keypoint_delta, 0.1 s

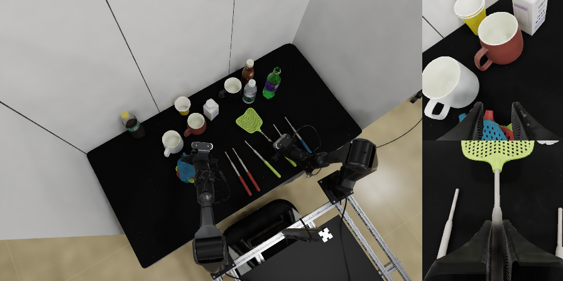R 262 1290 381, -56 60 57, 72 1 69, 8. L -75 1191 315, -17 74 65, 97 24 -2, 25. Camera 1362, -1 96 29, 100 1 0

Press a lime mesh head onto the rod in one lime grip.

R490528492535505530529506511 L462503516502513485493529461
